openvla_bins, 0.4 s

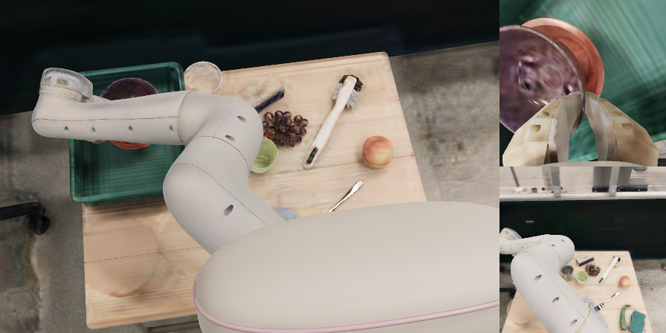R -307 -82 1407, 13 14 98, -47 88 -7, 8. Camera 1362, 0 -39 -92

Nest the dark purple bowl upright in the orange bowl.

128 133 139 128 128 128 0
